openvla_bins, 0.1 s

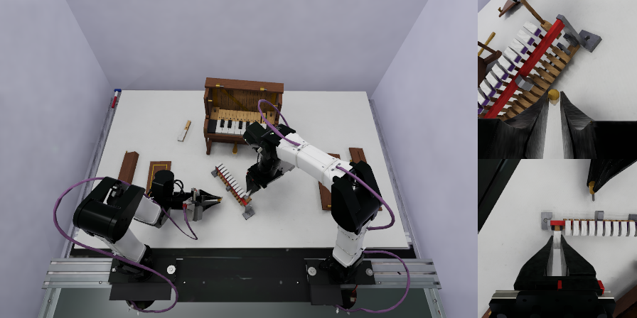R 42 102 927, -15 59 79, -60 -69 40, 9. L -73 139 971, 99 7 15, -9 99 9, 11. Camera 971, 1 -51 -86

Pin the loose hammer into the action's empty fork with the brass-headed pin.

127 129 128 128 127 128 0 128 128 128 128 128 128 0
